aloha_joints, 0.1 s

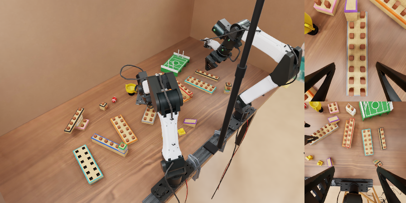R joints -4 64 72 -77 -2 -5, 223 -258 255, 36 2 -93, 3 -100 -1, 95. L joints -26 110 67 -21 13 28, 375 30 59, 28 -40 -88, -83 -56 -1, 91. Camera -251 601 912, 52 -48 -70, -68 -73 0
[-0.451, 1.928, 1.170, -0.372, 0.234, 0.497, 0.96, -0.066, 1.112, 1.250, -1.350, -0.041, -0.093, 1.00]

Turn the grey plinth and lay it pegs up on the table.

[-0.451, 1.936, 1.168, -0.360, 0.257, 0.495, 0.96, -0.066, 1.112, 1.250, -1.351, -0.041, -0.093, 1.00]
